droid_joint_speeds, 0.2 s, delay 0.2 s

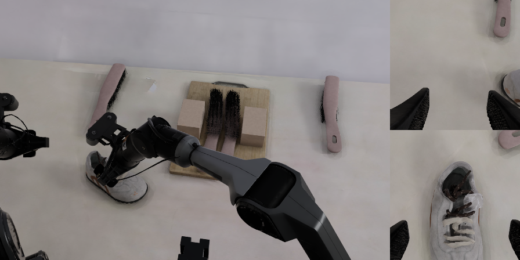R joints 58 133 -113 6 39 -10, 299 216 103, 24 52 -82, 91 -42 0, 93. L joints 35 64 -41 -28 40 41, 263 403 185, 56 9 -82, 16 -99 0, 53. Camera -222 -38 885, 63 8 -77, 13 -99 0

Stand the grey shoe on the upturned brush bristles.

[0.03, 0.23, -0.05, 0.00, -0.19, 0.01, 0.06, 0.00, 0.00, 0.00, 0.00, 0.00, 0.00, 0.48]
